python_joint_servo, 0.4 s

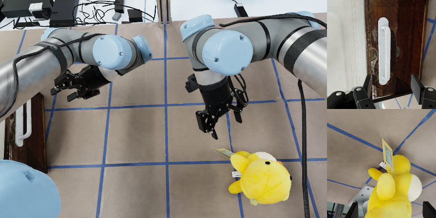R joints 105 -74 94 -72 -100 -13, 372 -188 191, -55 -33 -77, 52 -86 0, 88. L joints -105 -119 -86 -117 143 -59, 502 321 214, -23 90 -37, 9 -36 -93, 60. Camera 175 -24 784, 42 3 -91, -2 -100 -5
right.servo_j([1.831, -1.290, 1.637, -1.263, -1.749, -0.220])
right.gripper.move(0.088)
left.servo_j([-1.832, -2.074, -1.507, -2.041, 2.504, -1.034])
left.gripper.move(0.060)

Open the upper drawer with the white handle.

right.servo_j([1.814, -1.356, 1.945, -1.518, -1.803, -0.289])
left.servo_j([-1.661, -1.980, -1.825, -1.631, 2.628, -0.813])
left.gripper.move(0.036)
